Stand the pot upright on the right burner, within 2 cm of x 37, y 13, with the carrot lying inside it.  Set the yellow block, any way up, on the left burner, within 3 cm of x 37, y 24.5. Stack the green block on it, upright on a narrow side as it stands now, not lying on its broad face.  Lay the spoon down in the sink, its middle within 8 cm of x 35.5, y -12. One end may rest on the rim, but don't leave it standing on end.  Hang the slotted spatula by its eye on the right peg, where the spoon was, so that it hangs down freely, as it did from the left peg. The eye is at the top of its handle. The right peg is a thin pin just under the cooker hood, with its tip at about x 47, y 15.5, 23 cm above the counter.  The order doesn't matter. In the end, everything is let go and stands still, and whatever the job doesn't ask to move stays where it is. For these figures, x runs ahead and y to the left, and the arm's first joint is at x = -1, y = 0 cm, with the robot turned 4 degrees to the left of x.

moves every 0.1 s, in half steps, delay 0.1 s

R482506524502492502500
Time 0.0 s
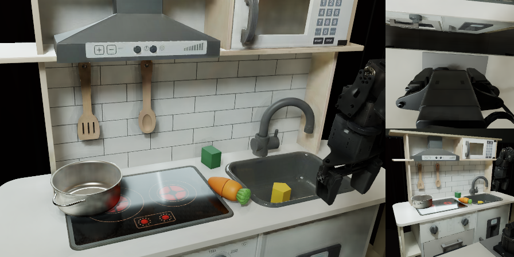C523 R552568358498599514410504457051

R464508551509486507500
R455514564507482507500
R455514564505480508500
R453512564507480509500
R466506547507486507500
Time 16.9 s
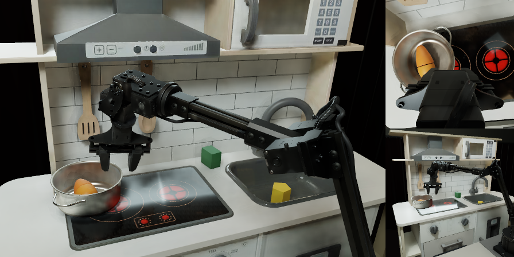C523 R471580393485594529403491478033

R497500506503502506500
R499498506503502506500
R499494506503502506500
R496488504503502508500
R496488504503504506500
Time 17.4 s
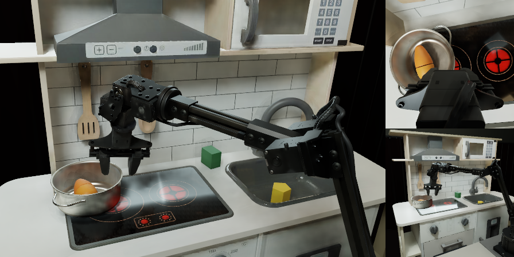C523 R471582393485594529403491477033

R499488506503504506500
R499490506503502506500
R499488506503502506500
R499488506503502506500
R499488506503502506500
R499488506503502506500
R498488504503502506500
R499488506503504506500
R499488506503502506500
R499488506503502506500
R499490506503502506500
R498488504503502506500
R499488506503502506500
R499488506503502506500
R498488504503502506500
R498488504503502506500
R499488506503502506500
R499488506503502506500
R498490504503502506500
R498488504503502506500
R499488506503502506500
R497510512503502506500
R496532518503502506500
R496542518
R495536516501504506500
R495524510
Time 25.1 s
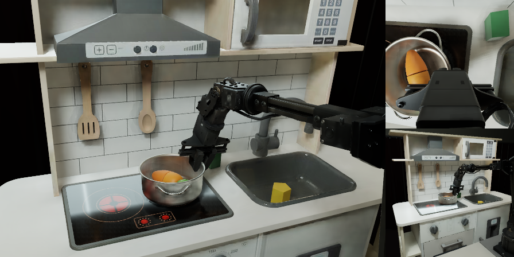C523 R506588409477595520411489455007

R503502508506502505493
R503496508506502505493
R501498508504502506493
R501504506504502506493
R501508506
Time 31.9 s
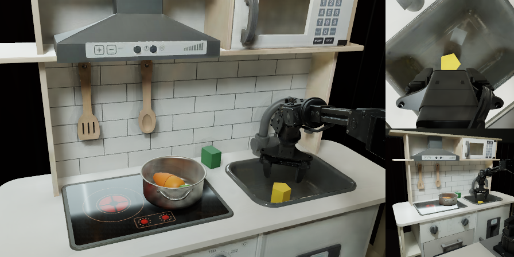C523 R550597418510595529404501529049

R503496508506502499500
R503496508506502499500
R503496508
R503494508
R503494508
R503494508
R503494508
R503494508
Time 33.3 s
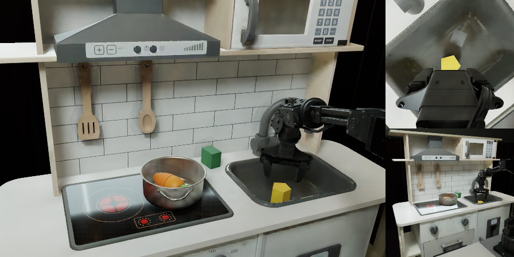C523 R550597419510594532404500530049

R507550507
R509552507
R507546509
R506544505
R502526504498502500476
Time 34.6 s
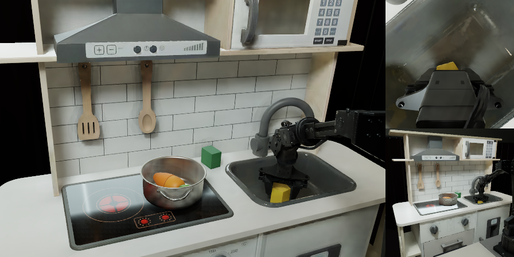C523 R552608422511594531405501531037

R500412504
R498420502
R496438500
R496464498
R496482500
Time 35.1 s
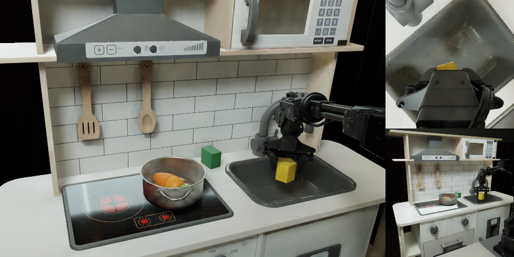C523 R553594423513594532405502531037

R496492496
R496492498
R498494498
R496492498
R496492498
R496494498
R498494498
R496492498
R496492498
R496492498
R496494496
R496494496
R498492500
R498494500
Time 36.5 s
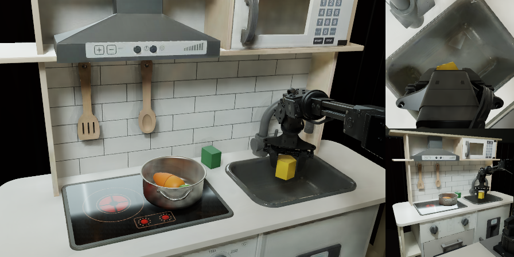C523 R553592423512594532405502531037

R498496498
R498496498
R498496498
R498496498
R498496498
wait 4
R492474499
R484448497
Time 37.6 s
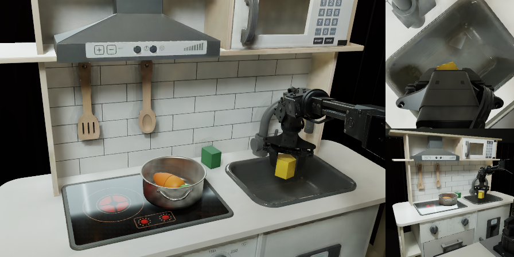C523 R552591422512594531405501531037

R455432490502496500490
R430434480502494500490
R414456475502490500490
R416478475504490500490
R422488475502492500490
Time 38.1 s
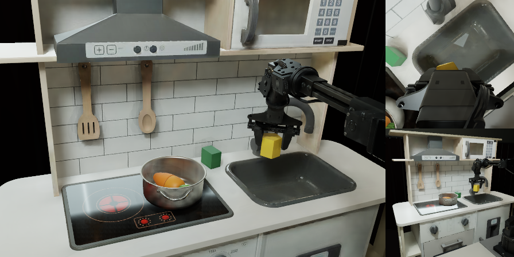C523 R541579418509595531404500528037

R450492484502494498490
R450492484502494498490
R442490481502496498490
R426490476502492498490
R448496484502492498490
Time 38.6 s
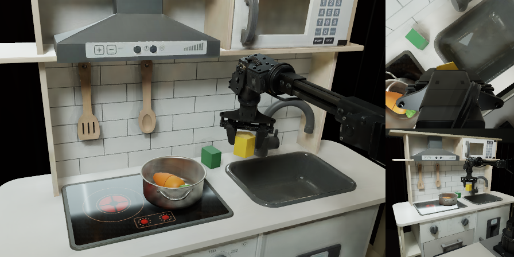C523 R527576413507595532403499524037

R450498484502494498490
R438500481502496496490
R424500476502492496490
R446504485500494496490
R450506482500494496490
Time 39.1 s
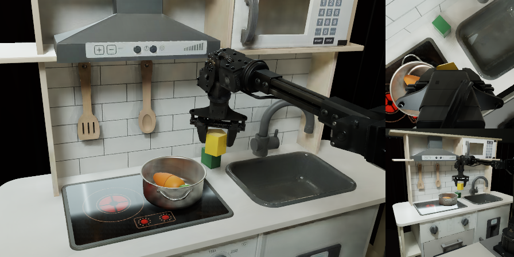C523 R513573408505594533402498519037

R440504481502496498490
R424506474502492498490
R448506482500494496490
R450510484500494496490
R440508481
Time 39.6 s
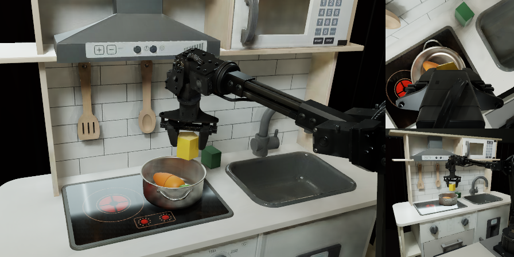C523 R500573404503594533401498515037

R426510476502494496490
R446512483502494496490
R448514482502494496490
R440510479
R426514474502494498490
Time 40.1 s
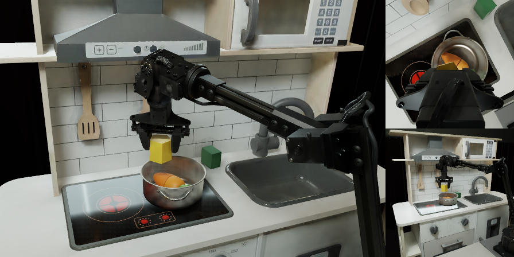C523 R488573399502594533401498512037

R448516480502494496490
R452526484502496496490
R442530483502496498490
R432536476502494496490
R448556478500496496490
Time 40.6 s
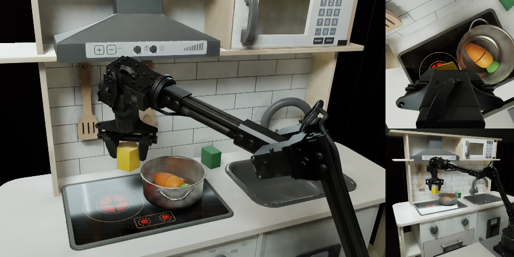C523 R474576395500594534400498507037

R467564487
R481556494
R484546495
R490538497
R494534499
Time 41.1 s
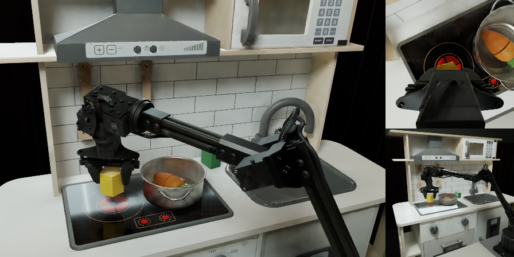C523 R468587392502595532400500506037

R496528500
R494522499
R496522498
R496520500
R496520500
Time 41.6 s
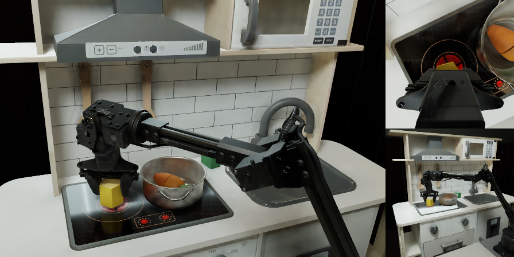C523 R468592392503595532400501506037

R494518501
R496514500
R496508500
R498508500504500498514
R496508500504500500514
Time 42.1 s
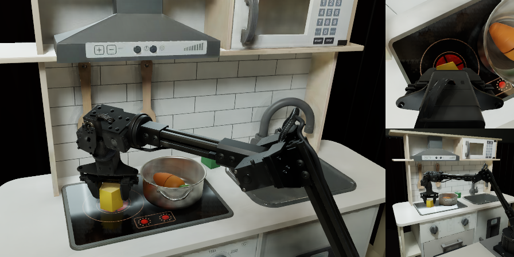C523 R468593392503595532400501506039

R496508500504500500510
R496508500
R496506500
R496506500
R496506498
R496508500
R496506500
R496506500
R496506500
R496506500
R496506498
R496506500
R496506500
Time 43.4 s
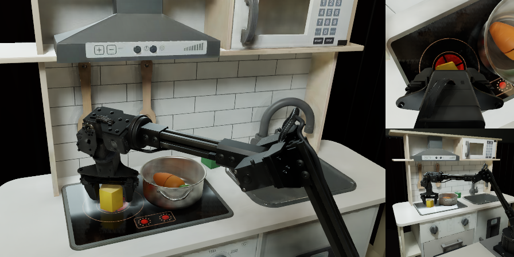C523 R468594392503595532400501506049

R496504500
R496506500
R496506500
R496506500
R496506500
R496506500
R496504498
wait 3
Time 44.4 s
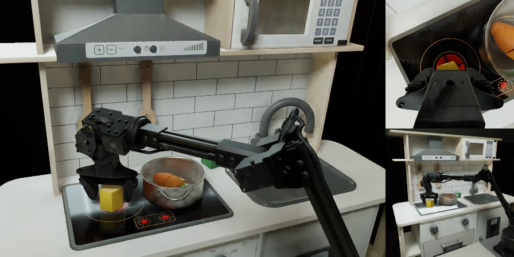C523 R468594392503594533400501506049

hold
R499474494
R499446488
R505412488500496500500
R511394489500494500500
R542406522502484502500
R569426552504474502500
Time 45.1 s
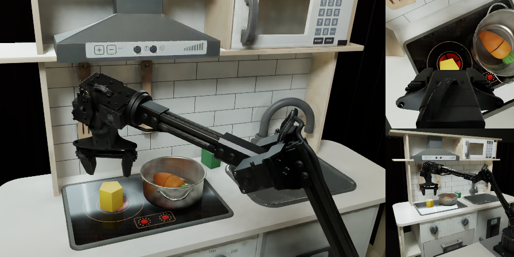C523 R468579390501594534400500502049

R577454560504478502500
R578474564504486504500
R567490555502484504500
R545492536500490504500
R547494538502492504500
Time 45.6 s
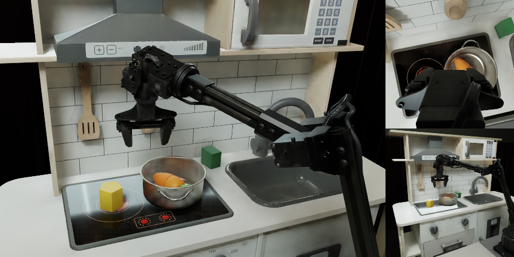C523 R483571402496592538402503483049

R552500544502484504500
R563502551502484504500
R549498538500492504500
R547502536500490504500
R550506542502484504500
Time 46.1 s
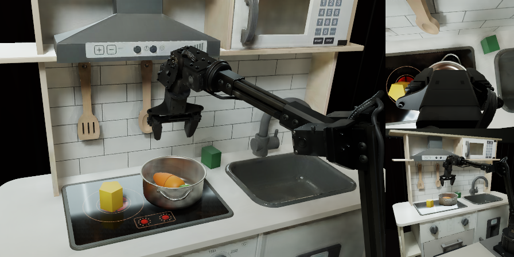C523 R494572412489592539405501470049

R563510551502484504500
R549504538502492504500
R549508536502494504500
R552512542502484502500
R558516547502484502500
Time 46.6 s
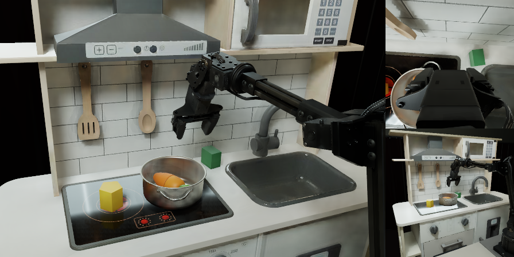C523 R504575421482590539410501456049

R547512538502492504500
R539516531500494504500
R533520529500492502500
R530524528498494502500
R526522524498496502500
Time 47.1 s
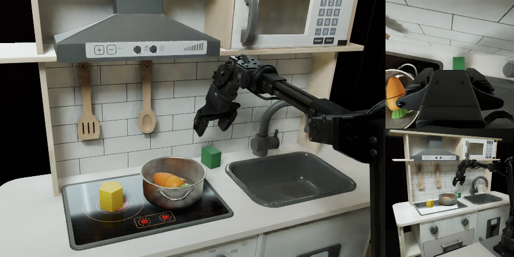C523 R513577429477589540415502447049

R522518520498496502500
R513512511
R507512507
R501514506
R501518506
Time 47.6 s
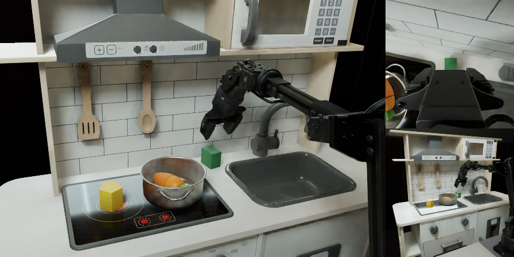C523 R516580432476589539416501445049

R500520504
R501518506
R500516504
R502510502
R502506502
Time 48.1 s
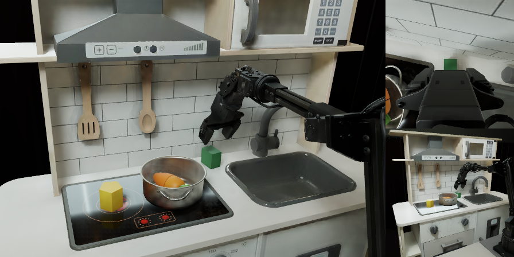C523 R515583433476589539416501445049

R502504502
hold
R502504502
R502502502
R502502502
hold
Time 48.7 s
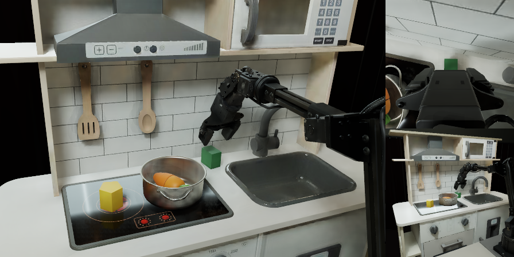C523 R515583433475589539417501445049

R502502502
R502502502
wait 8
R498518502
R497536506
R490548505
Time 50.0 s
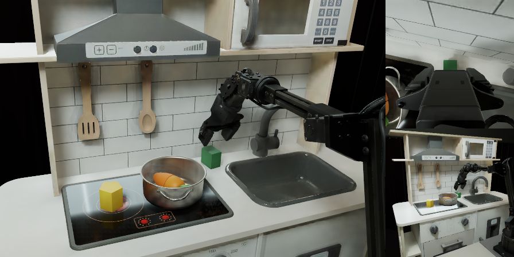C523 R515585434474588539417500445049

R484548503
R484544505
R488540505
R494526501498500498465
R496510498498500498465
